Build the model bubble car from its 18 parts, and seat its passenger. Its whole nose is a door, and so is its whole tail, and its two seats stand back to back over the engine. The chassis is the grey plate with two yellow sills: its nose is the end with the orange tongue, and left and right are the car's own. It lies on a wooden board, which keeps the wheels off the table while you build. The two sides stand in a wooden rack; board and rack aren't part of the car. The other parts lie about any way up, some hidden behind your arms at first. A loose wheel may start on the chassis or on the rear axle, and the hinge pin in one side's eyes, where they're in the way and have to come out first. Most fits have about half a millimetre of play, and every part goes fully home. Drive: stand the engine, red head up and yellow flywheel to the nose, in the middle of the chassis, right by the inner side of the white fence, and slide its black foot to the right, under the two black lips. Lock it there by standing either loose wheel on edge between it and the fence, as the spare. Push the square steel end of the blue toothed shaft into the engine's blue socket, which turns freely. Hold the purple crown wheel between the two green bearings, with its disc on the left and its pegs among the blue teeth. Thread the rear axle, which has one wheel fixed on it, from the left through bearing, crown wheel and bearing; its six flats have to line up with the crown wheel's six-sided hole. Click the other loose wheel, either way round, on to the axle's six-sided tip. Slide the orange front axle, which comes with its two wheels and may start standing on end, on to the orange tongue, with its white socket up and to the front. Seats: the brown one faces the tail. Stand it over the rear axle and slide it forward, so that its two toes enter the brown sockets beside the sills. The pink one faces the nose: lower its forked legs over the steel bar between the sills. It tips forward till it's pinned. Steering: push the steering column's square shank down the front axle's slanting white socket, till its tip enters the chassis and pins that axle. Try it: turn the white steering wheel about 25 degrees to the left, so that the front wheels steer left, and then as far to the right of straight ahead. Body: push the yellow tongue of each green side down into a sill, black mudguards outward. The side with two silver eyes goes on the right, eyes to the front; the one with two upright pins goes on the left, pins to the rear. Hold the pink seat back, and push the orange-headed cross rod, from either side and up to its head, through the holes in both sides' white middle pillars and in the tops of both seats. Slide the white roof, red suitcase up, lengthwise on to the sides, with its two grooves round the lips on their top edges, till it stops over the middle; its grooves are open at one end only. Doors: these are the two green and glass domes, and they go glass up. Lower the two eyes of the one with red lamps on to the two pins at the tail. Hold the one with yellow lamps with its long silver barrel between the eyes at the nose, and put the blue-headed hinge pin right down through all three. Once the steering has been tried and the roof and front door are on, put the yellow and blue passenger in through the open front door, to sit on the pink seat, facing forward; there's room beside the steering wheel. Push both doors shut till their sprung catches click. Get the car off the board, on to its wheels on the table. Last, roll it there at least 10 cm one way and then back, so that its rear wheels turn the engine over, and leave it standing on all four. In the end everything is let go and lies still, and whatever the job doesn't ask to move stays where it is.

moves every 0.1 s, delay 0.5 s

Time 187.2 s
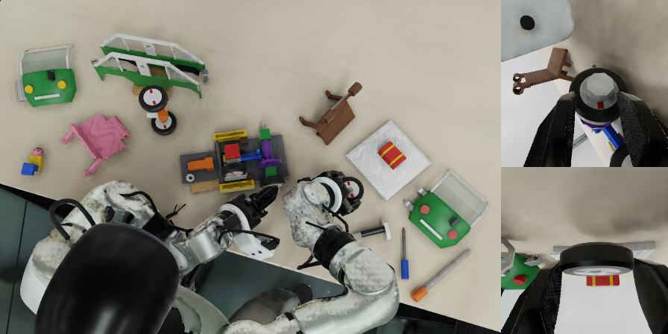C572 R543722312560574532451501587052e535665262 L505721310563549560443582493031e440696297

L501502500500500501481
L500502499500500501481
L500501499500500500481
hold
hold
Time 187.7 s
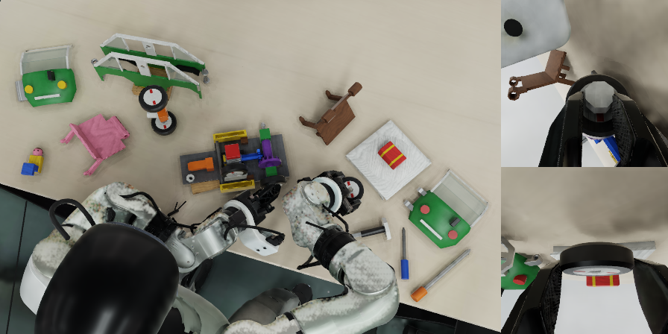C572 R543722312560574532451501587052e535665262 L507723312563550560443582492020e440696296

hold
hold
R499495502501505506490
R497490502503511512490
R494486503504514517490
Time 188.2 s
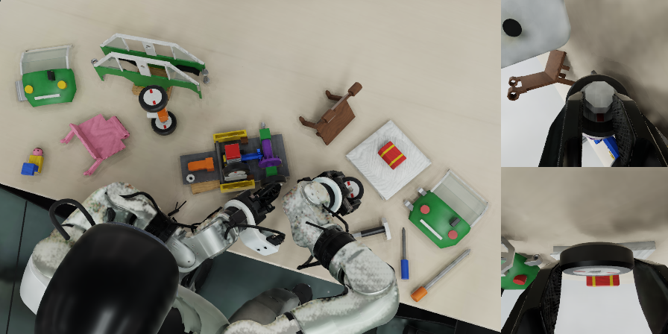C572 R543722312560574532451501587052e535665262 L507723312562549560443582492020e440696296

R492485504504515518490
R490485507504515518490
R488485508504516518490
R487486509504516518490
R486486511505516518490
R485487512505516518490
R484487513505516518490
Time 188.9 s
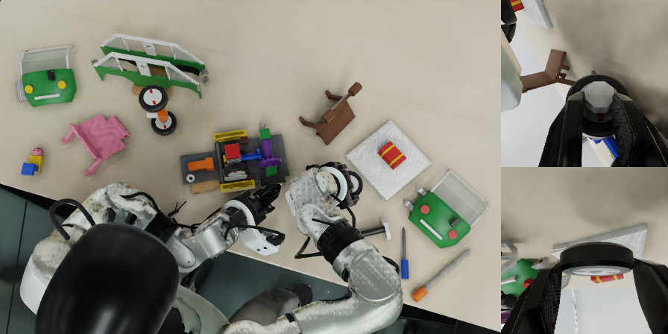C572 R542717313550582527467489594052e535662261 L507723312563549560443582493020e440696296

R483488514505516518490
R483488514505516518490
R482489515505516518490
R482490515505516518490
R482491516505516518490
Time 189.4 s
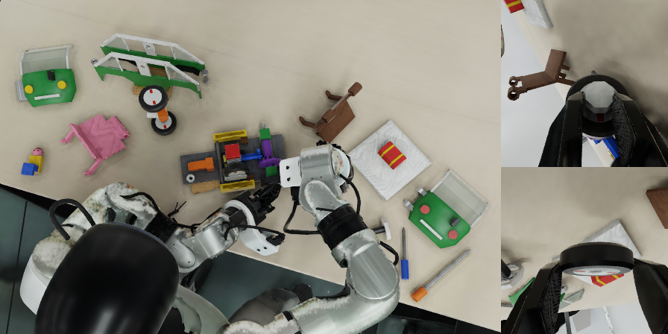C572 R537711317534591522494479598052e534661264 L507723312563549560443582493020e440696296

R482491516506516518490
R481492516506516518490
R481493517506516518490e490497511
R480495517505516518490e489498511
R480496517505516518490
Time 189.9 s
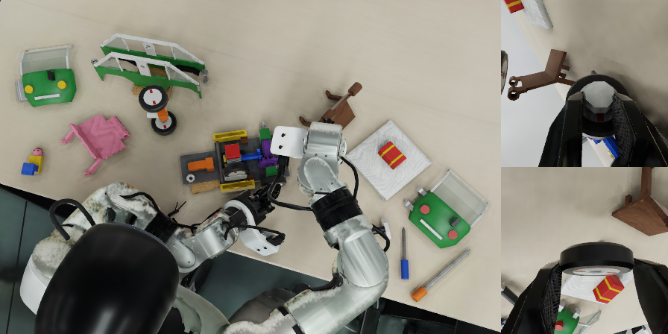C572 R529706323516596522524475594052e531661269 L507723312563549560443582493020e440696296

R480499516504515518490
R482498516505516518490
R482500515505516518490
R482501515505516518490
R482502515505515518490
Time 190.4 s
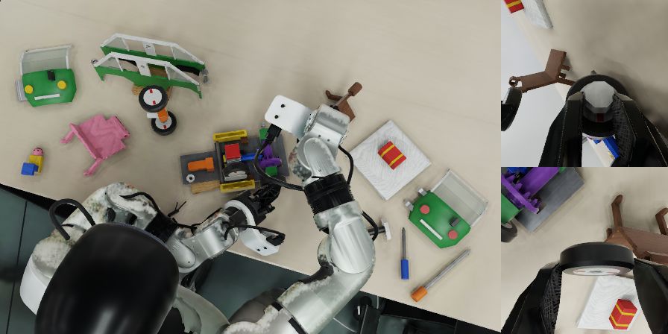C572 R521704331497596528552477583052e526661274 L507723312563549560443582493020e440696296

R482502515505515518490
R483503514505515518490
R483503514505515518490
R484504513505515517490
R484504513505514517490
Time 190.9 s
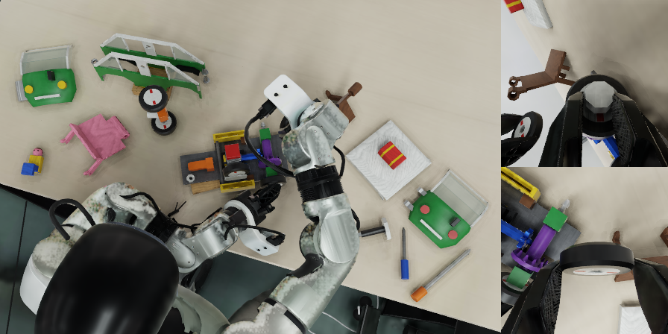C572 R514704337482591538575488566052e522665277 L507723312563549560443582493020e440696296

R485504511505514518490
R487504510505513517490
R489501508504509512490
R489498507505507510490
R490500506505507510490
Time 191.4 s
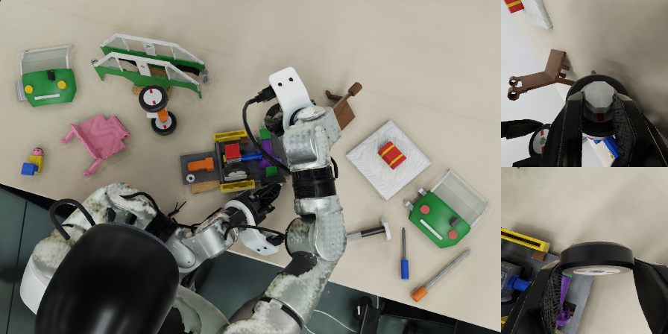C572 R508707343470582549589505545052e519670279 L507723312563549560443582493020e440696296

R490501506505507511490
R491497506504504508490
R491497506505505508490
R491500505505508511490
R491500505505508511490
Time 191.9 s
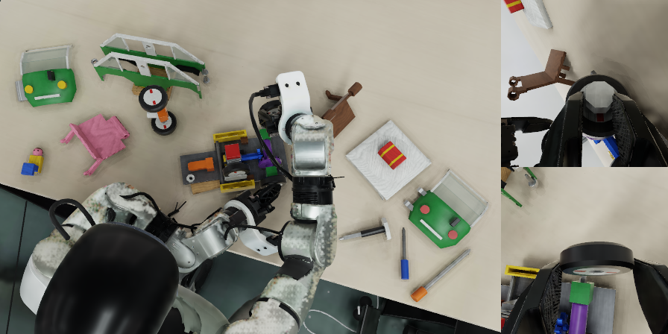C572 R505711346466573559594521528052e517677278 L507723312563549560443582493020e440696296

R493494505505504507490
R494492504504500503490
R493494503503498501490
R493495502503498500490
R493495502503498500490
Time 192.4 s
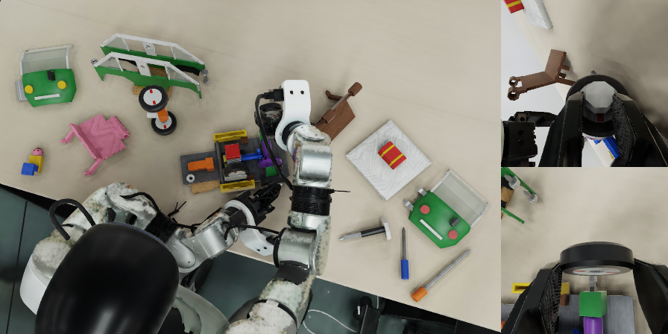C572 R503714347465567566593534516052e515683276 L507723312563549560443582493020e440696296

R493495502502498500490
R495497502
R496499501
R497499501
R499499501
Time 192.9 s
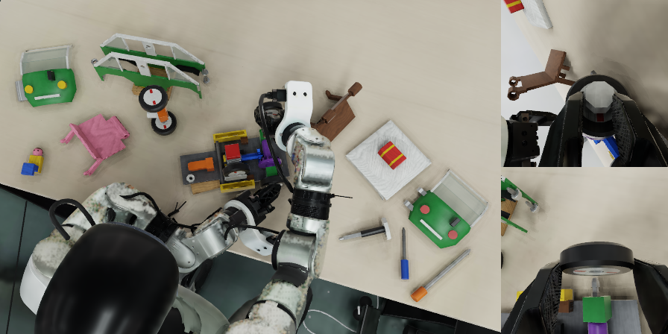C572 R503713348465564569592537514052e515684275 L507723312563549560443582493020e440696296

R500499500
hold
hold
hold
hold
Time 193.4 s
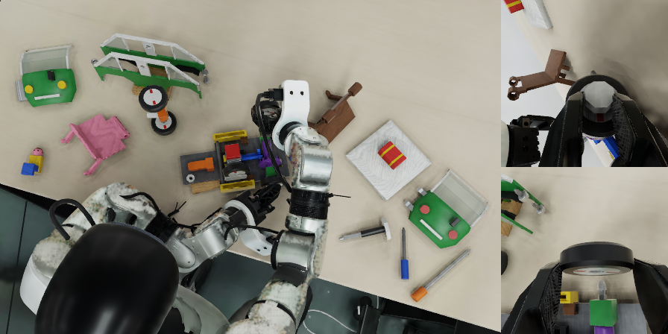C572 R502713348463563569592537515052e514684275 L507723312563549560443582493020e440696296

R499505501
R497510503
R497516503500500499490
R499519501
R501518500
R501513500
R501511500500500498490
R501512499
R501513499
R501513499
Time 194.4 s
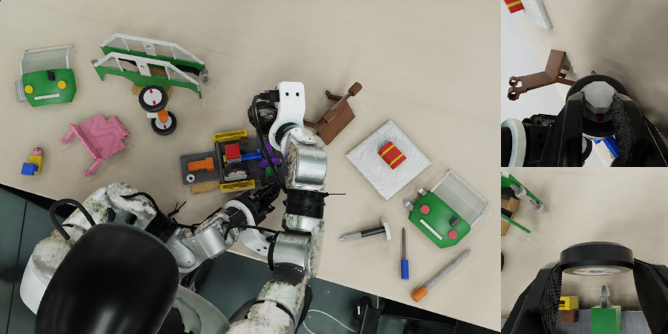C572 R500716349463562569592537516052e513685275 L507723312563549560443582493020e440696296

R501512499
R501511499
R501508498
R500506498
R500504499
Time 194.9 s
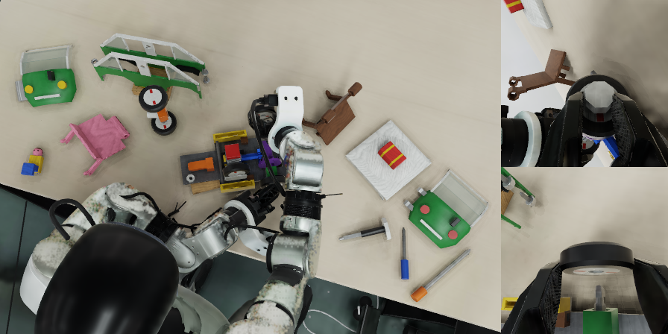C572 R500720349464562569592536516052e513686275 L507723312563549560443582493020e440696296

R500503499
R501503499
R501503499
R500503499
R500502500
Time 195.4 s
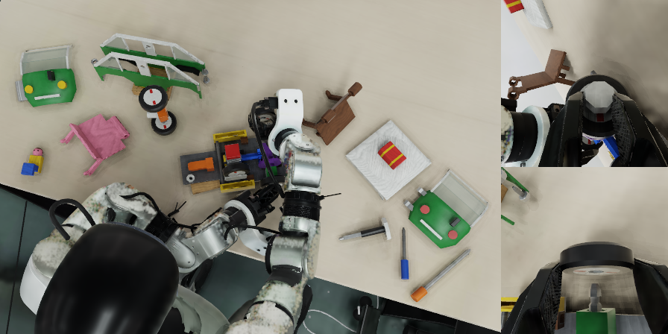C572 R500722349464562569592536516052e512687275 L507723312563549560443582492020e440696296

hold
hold
hold
hold
R500500499
R500500498500500499490
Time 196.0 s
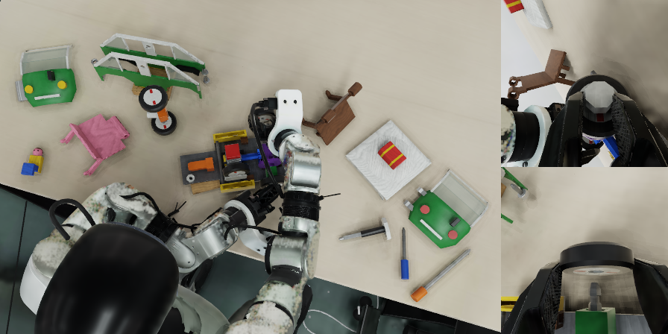C572 R500723349464563569592535516052e512687275 L507723312563549560443582492020e440696296

R499500497
R499501496
R500501496
R501500495
R501500494
R502500494
R501499494
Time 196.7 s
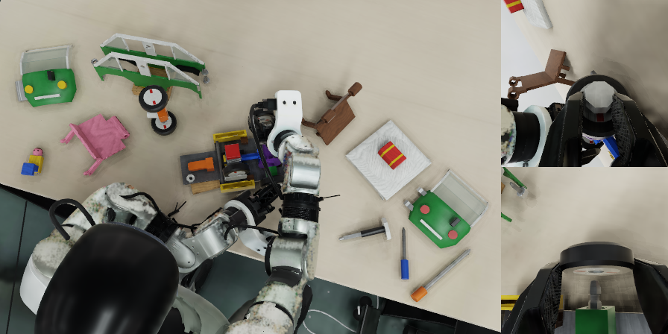C572 R500723349465563569593534516052e512688274 L507723312563549560443582492020e440696296

R501499494
R501499496
R501500497
R501500498
hold
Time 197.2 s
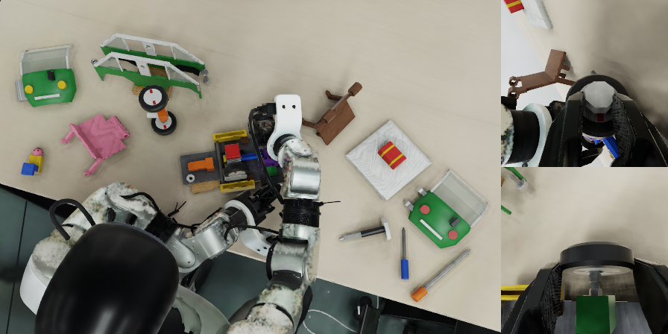C572 R500723347465563569593533517052e513690272 L507723312563549560443582492020e440696296

hold
hold
hold
hold
hold
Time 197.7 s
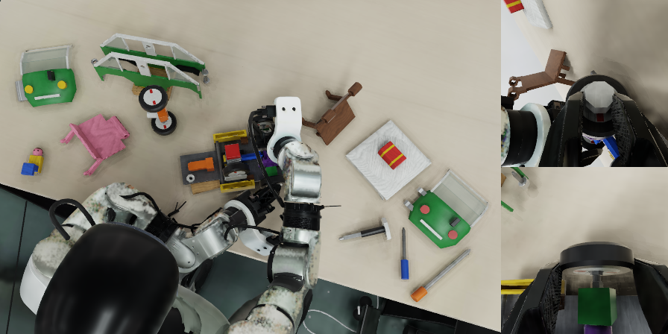C572 R500723346465563569593533517052e513691271 L507723312563549560443582492020e440696296

hold
R501501500500501499490
R501501499
R502501498501501494490 L500500501
R502501497501500490490
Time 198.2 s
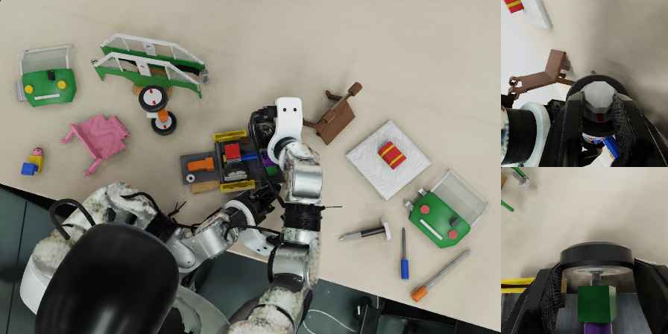C572 R500723345465563569593534516052e513691271 L507723312563549560443582492020e440696296

R501501497501500491490 L500500502
R501501496500500494490 L499500503
R501501496499500502490 L499500504
R500500496498499508490 L499500504
R500501496498499512490 L499500504
R500500496498500514490 L499500504
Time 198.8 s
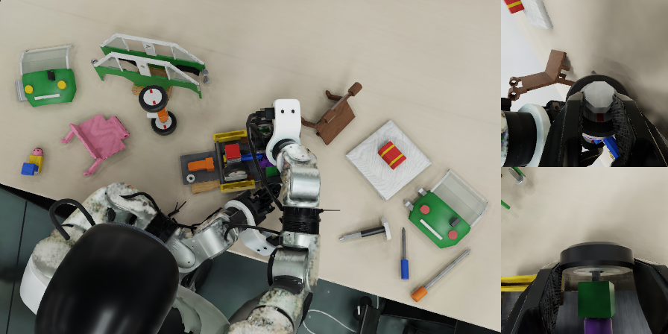C572 R501723344469564570594529516052e513692270 L507723312563549560443582493020e440696296

R500500496499500509490 L498500505
R500501496499500504490 L498500505
R499501495500500497490 L498499506
R499502494500500492490 L497499507
R498502495500499493490 L497499508
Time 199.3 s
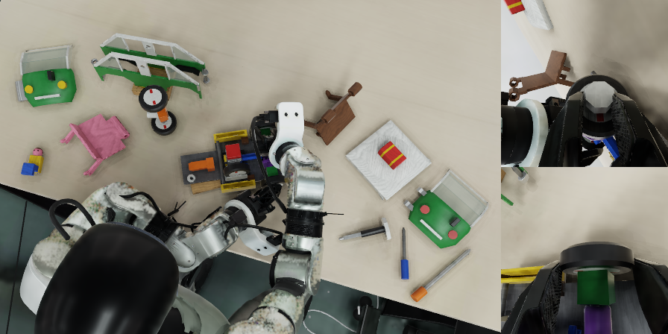C572 R501723343464563569592535516052e514692269 L507723312563549560443582493020e440696296

R497502497499498496490 L496499509
R496502498 L496499509500497500490
R496502497 L496499509500497500490
R496502497 L496499509501497500490
R496502498 L496499508501497500490
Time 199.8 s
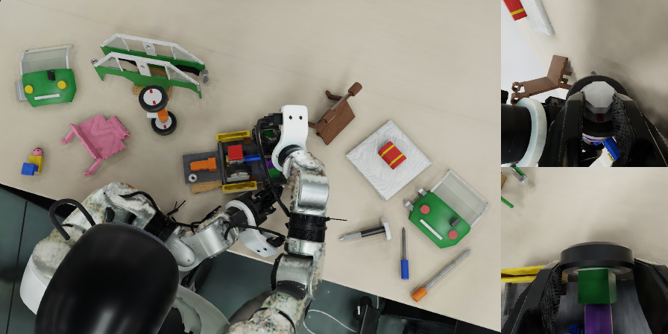C572 R503723342466562571593535514052e515693268 L508723311565550558443582494020e440696296

R496502498 L496499508501497500490
R497502498 L496499508501497500490
R497502498 L496499507
R496502498 L497499507
R497502498 L497499506
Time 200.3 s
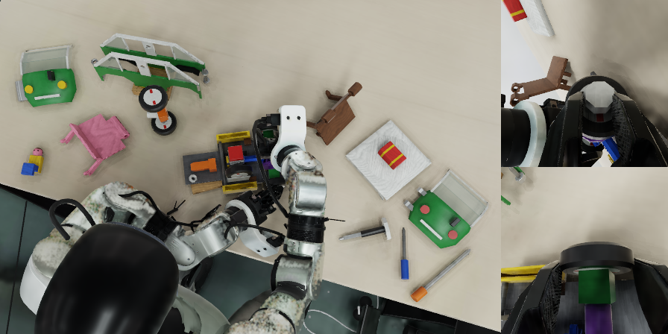C572 R503723342467563571594532515052e514693268 L508723311565550557443582494020e439696296

R497502498 L497499506
R497502498 L497499507
R497502498 L497499507
R497502498 L497499506
R497502498 L497499506
R497502498 L497499507
R497502498 L497499507
R497502500 L497499506
R496502502 L497499505
R496502503 L497499504
R497502504 L498499503
R498502505 L499499501
R499502506 L500499499
R501502504 L501499498
R501501503 L502499497
R501500502 L502500497
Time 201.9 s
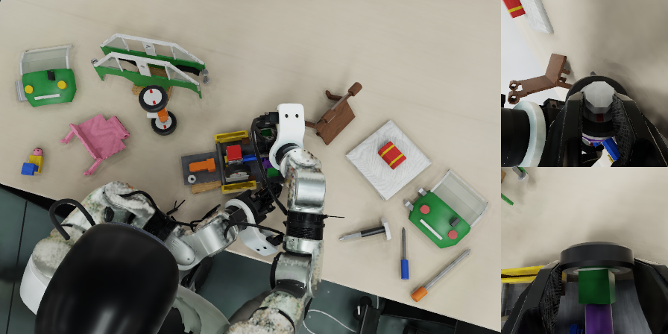C572 R501723342466563569593533516052e514693269 L508723312564550558443582492020e439696296

R502500502 L502500497
R502500502 L502500497
R502500502 L501500497
L501500497
L501500497
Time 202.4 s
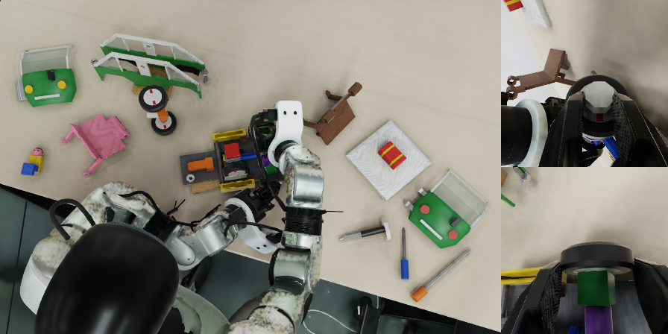C572 R501723343465563569593534516052e514692270 L507723312563550560443582492020e440696296

L501500497
L501500497
L501500498
L501500498
L501500498
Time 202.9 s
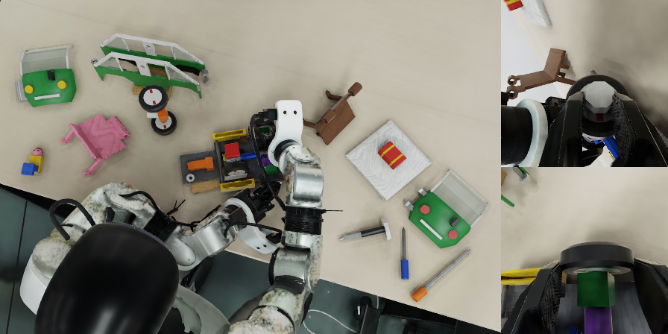C572 R501723344465564569593534516052e514692270 L507723313562549560443582492020e440696296

hold
R499500498500498500490 L502500500499498500490
R499500496500496500490 L503500501499496500490
R498500494500494500490 L504500502500494500490
R498500493500493501490 L504501503500493500490
R497500493500493501490 L503501503500493500490
R496501493500493502490 L502501504500493500490
R495501496499495502490 L500500505500494500490
R496501498499497502490 L498500506500496500490
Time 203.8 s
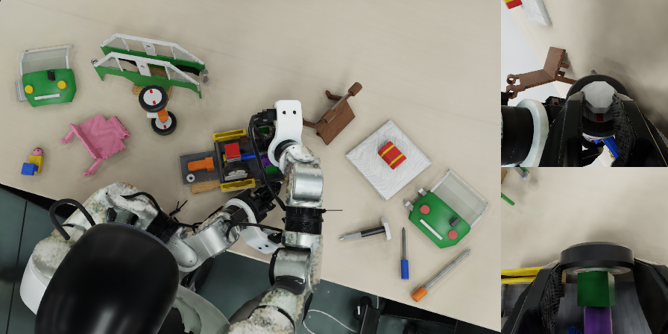C572 R501723343464564568593533518052e514691270 L507723313561550562443582491020e441696296

R496502501498498502490 L497500506
R496501502 L498500506
R496502501 L498500506
R497501500 L498500505
R497501499 L498500504
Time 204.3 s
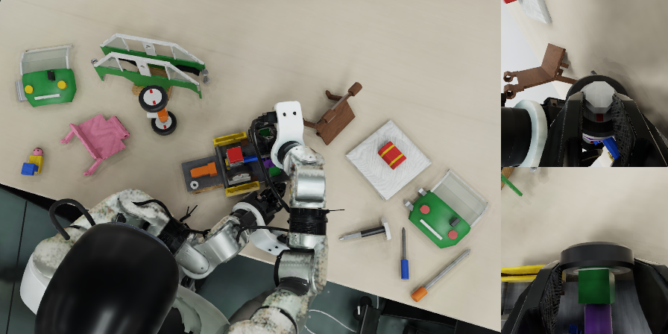C572 R500723342460563566591532525052e516691270 L509723312557550565444581487020e445696293

R497500499 L498500504
R497500499 L498500504
R497501498 L499500504
R497500499 L499500503
R497500499 L499500503
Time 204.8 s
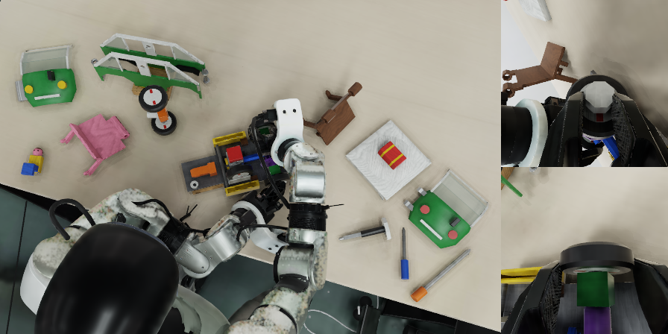C572 R500723343459564565591533526052e515689271 L509723313556550566444582486020e445696293

R498500499 L499500502
R498500499
R498500499
hold
L499500501500500500514
L499500501500500500509
L500500500500500500506
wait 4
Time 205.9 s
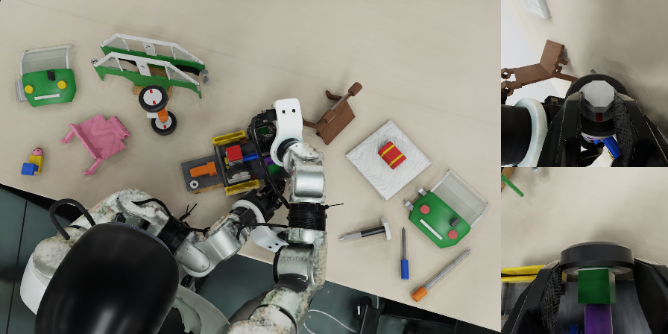C572 R500723343458563565591533526052e515689271 L509723314556550566444581486025e445696294

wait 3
L494494492
L488488485
L485483480
L486483479
L481482485e487502504
L475480493e474506505
L471477504
L474474508502504498500
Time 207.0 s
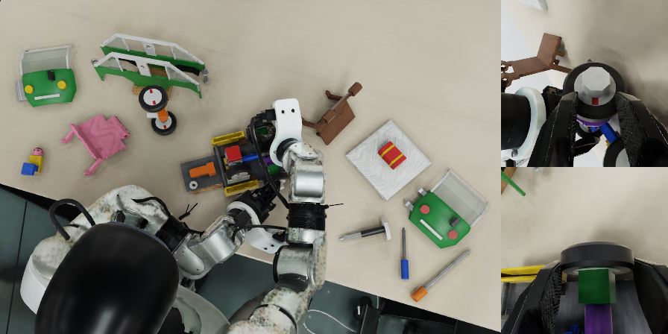C572 R499723343458564565590533526052e515689271 L505721312553551568443581484028e444695295

L475481509501503499500
L476483510500503499500e463494506
L475485513499503499500e458492504
L480487511499504500500
L485487510499504499504
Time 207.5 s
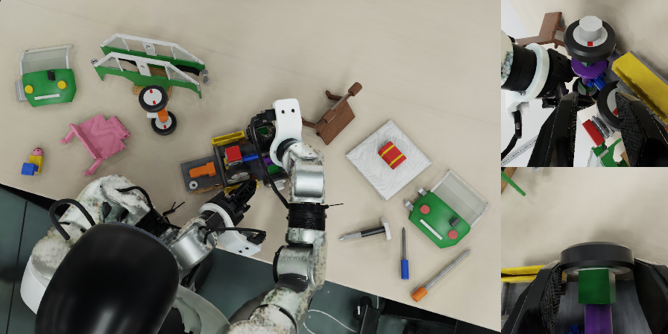C572 R499723343458564565590534526052e515689271 L493713312553550568443581484028e437693299

L485489510499504499500
L480490514497500502506
L479491514494498504500
L479491516491495506506e480479499
L478492517488493508500e483480499
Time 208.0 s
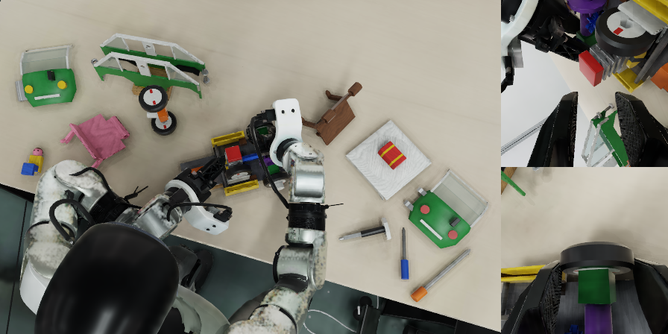C572 R499723343458563565590534526052e515689271 L481707319553550569444581485029e420687303

L480490517487491509506
L479491517485490510500
L478493517484489510506
L477495517482488509500
L479495516481489508505
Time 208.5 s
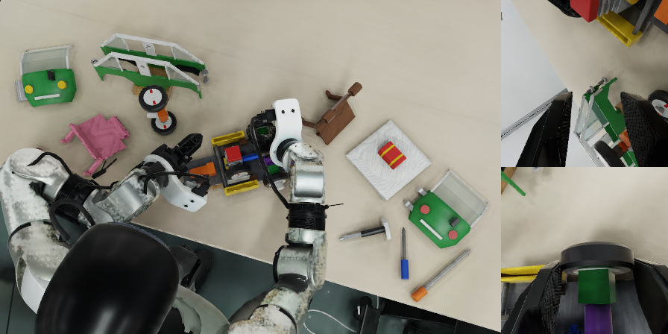C572 R499723343458563565590534526052e515689271 L469702329545557569440577476037e410677304

L480495516481489507500
L482496515480489506505
L483497514480488504500
L484498512480488502505e506483503
L485498511480489501500e507482503
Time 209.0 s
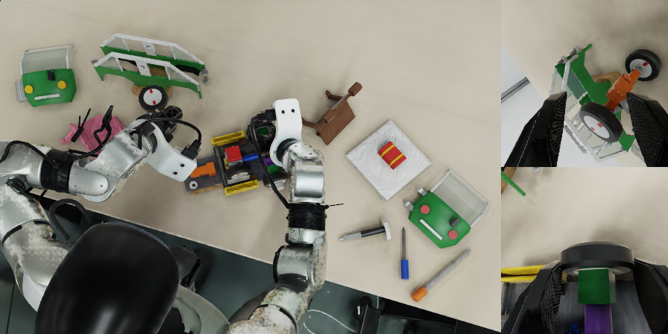C572 R499723343458563565590534526052e515689271 L459698337524576560437559449046e407668305

L485501509479489499500
L485504507478488498500
L488502507479489495505
L489500507480489494505
L490501506482488491500e509492503
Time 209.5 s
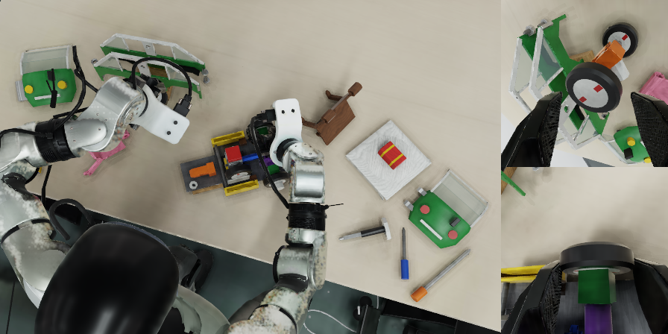C572 R499723343458563565590534526052e515689271 L451696344508592539446537424053e409662306

L492502505483488489500
L493505502484488487500
L494505502486488486500
L495505501488488484500
L498505501490488483500
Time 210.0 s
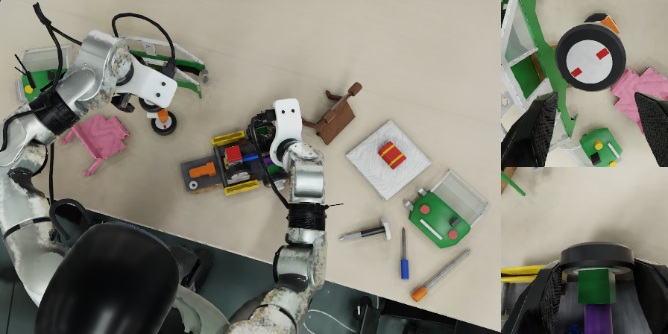C572 R499723343458563565590534526052e515690271 L444697348507599511464512407058e413659308

L499507500492488482500
L500506500494487480500
L502506499498487479500
L503505499500487478500
L506505498502489478500
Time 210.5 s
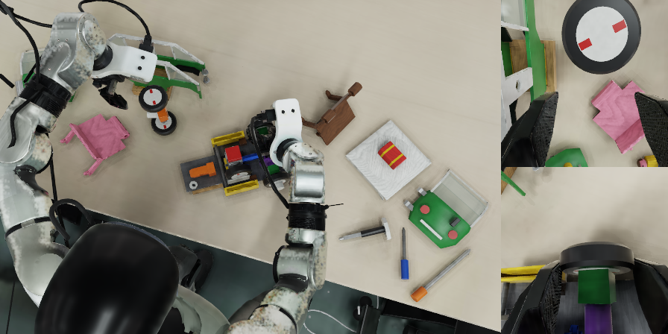C572 R499723343458563565590534526052e515690271 L440700349525597492486496401058e414659308

L509505498504489478500e476505485
L508505498507489478500e475504482
L509506497508490478500
L510502498506494484500
L511495502508494485500
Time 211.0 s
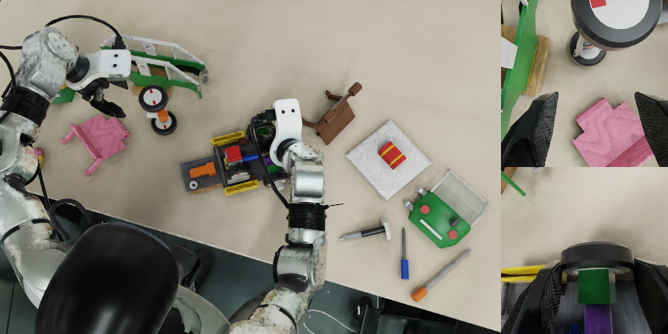C572 R499723343458563565590534526052e515690271 L437706347551586493506488401058e407664305

L507497503509494486500
L505499501509494486500
L507494504508495488500
L505493505508495489500
L503496505509494489500
